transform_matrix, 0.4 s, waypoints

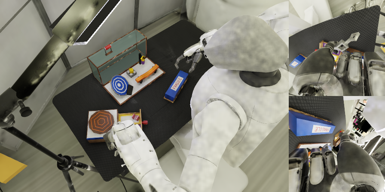R 353 -87 146, -35 61 -71, -94 -25 24, 65, tips -50 -60 202, -46 -135 202, -18 -77 99, 1 -78 93, 19 -85 82. L 250 454 105, -25 8 -96, 88 42 -20, 30, tips -47 78 196, -46 118 198, -21 74 101, -1 77 95, 18 83 84. Camera -48 557 1043, 40 -33 -86, -64 -76 0
right matrix: 0.034 -0.937 -0.347 0.353 -0.753 -0.252 0.608 -0.087 -0.658 0.241 -0.714 0.146; gripper: 0.065; thumb: -0.050 -0.060 0.202; index: -0.046 -0.135 0.202; middle: -0.018 -0.077 0.099; ring: 0.001 -0.078 0.093; little: 0.019 -0.085 0.082
left matrix: -0.390 0.885 -0.255 0.250 0.904 0.420 0.076 0.454 0.174 -0.201 -0.964 0.105; gripper: 0.030; thumb: -0.047 0.078 0.196; index: -0.046 0.118 0.198; middle: -0.021 0.074 0.101; ring: -0.001 0.077 0.095; little: 0.018 0.083 0.084

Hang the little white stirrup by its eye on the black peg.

right matrix: 0.036 -0.937 -0.349 0.353 -0.753 -0.255 0.607 -0.087 -0.657 0.241 -0.714 0.146; gripper: 0.068
left matrix: -0.352 0.887 -0.300 0.257 0.929 0.371 0.007 0.437 0.118 -0.276 -0.954 0.104; gripper: 0.000
